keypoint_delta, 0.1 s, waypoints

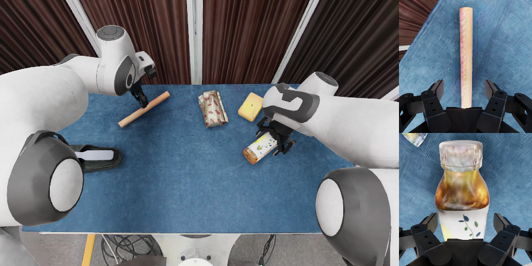R 247 845 314, -29 93 -23, 60 -1 -80, 82. L -238 788 479, -2 100 0, 62 1 -79, 62. Camera 883, -1 92 39, 100 1 0

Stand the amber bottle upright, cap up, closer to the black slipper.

R498500499500498499494500505 L503505504508498497502500503
